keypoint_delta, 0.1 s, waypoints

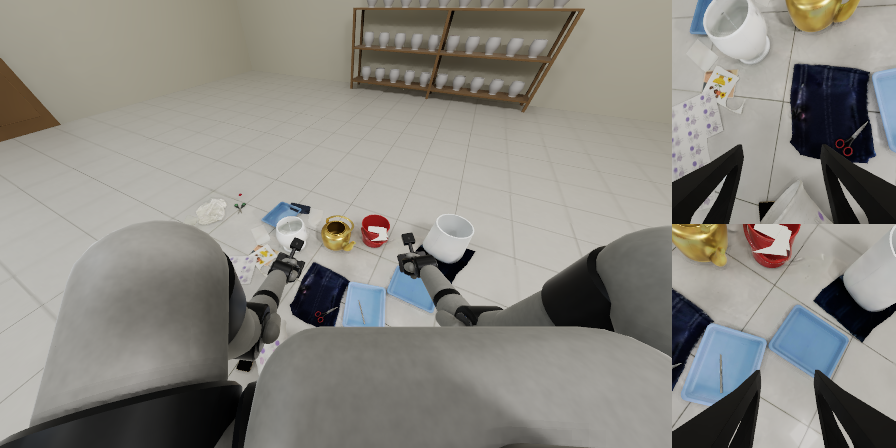R 292 745 508, 9 78 62, 98 -17 7, 41. L -184 758 501, -1 79 62, 92 24 -30, 61. Base. Camera 1211, 0 72 69, 100 0 0

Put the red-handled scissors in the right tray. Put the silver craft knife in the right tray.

R494508498493503495502503497 L504509497506504492498504497 B500500500
